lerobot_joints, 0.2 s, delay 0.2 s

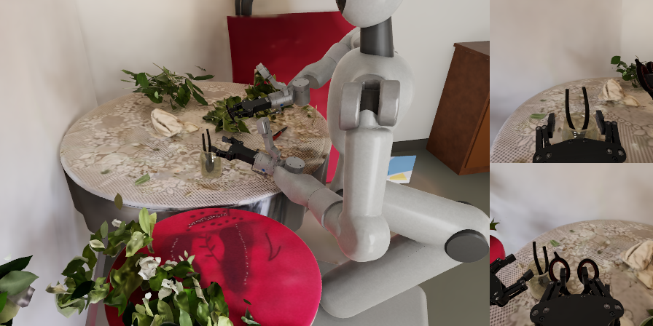R joints 62 72 -100 -127 60 -11 -29, 441 -96 192, 82 54 -19, 56 -82 9, 25. L joints 5 19 50 -102 -3 -13 44, 432 40 135, 98 -12 15, -12 -99 2, 65. Camera -2 1017 732, 29 -80 -53, -94 -34 0
{"right_j1.pos": 62.0, "right_j2.pos": 71.6, "right_j3.pos": -100.0, "right_j4.pos": -127.3, "right_j5.pos": 60.1, "right_j6.pos": -10.9, "right_j7.pos": -29.2, "right_grip.pos": 35, "left_j1.pos": 5.1, "left_j2.pos": 18.8, "left_j3.pos": 49.6, "left_j4.pos": -102.1, "left_j5.pos": -3.1, "left_j6.pos": -12.9, "left_j7.pos": 43.6, "left_grip.pos": 92}

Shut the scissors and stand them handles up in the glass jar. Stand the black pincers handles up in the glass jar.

{"right_j1.pos": 48.4, "right_j2.pos": 44.3, "right_j3.pos": -96.0, "right_j4.pos": -124.6, "right_j5.pos": 38.7, "right_j6.pos": -10.4, "right_j7.pos": -68.5, "right_grip.pos": 0, "left_j1.pos": 20.9, "left_j2.pos": 39.8, "left_j3.pos": 42.3, "left_j4.pos": -116.5, "left_j5.pos": -6.6, "left_j6.pos": -16.7, "left_j7.pos": 42.0, "left_grip.pos": 100}
